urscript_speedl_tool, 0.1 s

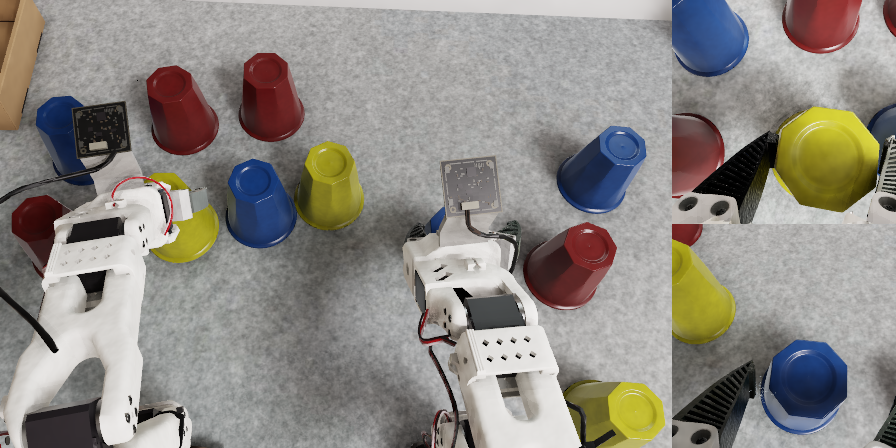R 101 481 209, -7 72 69, 100 1 10, 73. L -154 492 240, -11 81 58, 98 0 19, 56. Camera 559, 2 91 41, 100 -2 0

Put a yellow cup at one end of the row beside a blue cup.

speedl(in_tool([-0.005, 0.002, 0.061, -0.02, 0.07, 0.03]), a=5) # right
rq_move(97) # right
speedl(in_tool([-0.007, -0.009, 0.029, 0.00, 0.03, 0.00]), a=5) # left
rq_move(205) # left
